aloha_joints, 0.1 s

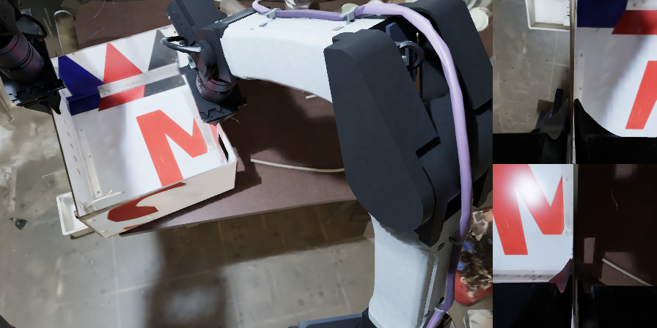R joints 27 120 83 -31 4 10, 396 -25 112, 36 10 -93, 28 -96 0, 3. L joints 5 125 92 -41 -4 -12, 442 260 114, 27 8 -96, 29 -96 0, 3. Camera 50 -2 655, 41 -12 -90, -13 -99 7
[0.080, 2.185, 1.608, -0.719, -0.063, -0.204, 0.03, 0.466, 2.095, 1.444, -0.540, 0.069, 0.170, 0.03]

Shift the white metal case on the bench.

[0.057, 2.219, 1.710, -0.745, -0.014, -0.071, 0.00, 0.487, 2.010, 1.375, -0.584, 0.130, 0.323, 0.00]
